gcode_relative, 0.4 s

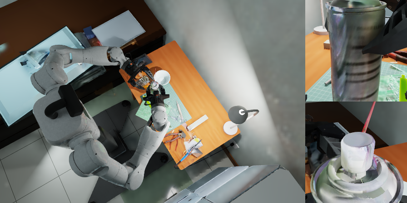R 445 31 163, 38 85 -37, 91 -41 0, 51. L 427 81 133, 32 -92 -23, -94 -33 0, 78. Camera 193 -372 1393, 15 26 -95, 86 -51 0

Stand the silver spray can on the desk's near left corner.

T1 G91 G1 X-0.1 Y-0.3 Z0.1 A0.0 B0.0 C0.0 S10.2
T2 G91 G1 X13.3 Y-36.3 Z-9.2 A0.0 B0.0 C0.0 S78.8
